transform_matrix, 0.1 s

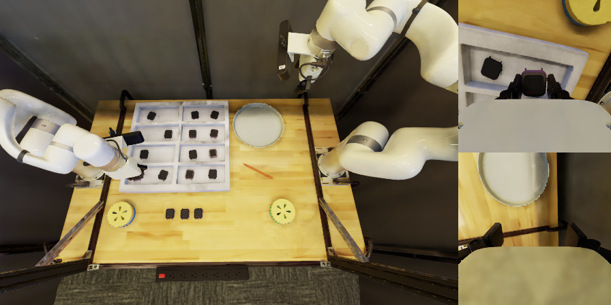R 217 -324 323, 18 1 -98, 98 -11 18, 89. L -61 303 98, 0 0 -100, -20 98 0, 38. Camera -284 -73 886, 37 0 -93, -1 -100 0
right matrix: 0.110 0.977 0.181 0.217 0.993 -0.114 0.011 -0.324 0.032 0.178 -0.983 0.323; gripper: 0.089
left matrix: -0.980 -0.200 -0.003 -0.061 -0.200 0.980 -0.003 0.303 0.004 -0.002 -1.000 0.098; gripper: 0.038

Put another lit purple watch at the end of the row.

left matrix: -0.983 -0.183 -0.003 -0.073 -0.183 0.983 -0.002 0.293 0.004 -0.002 -1.000 0.098; gripper: 0.027
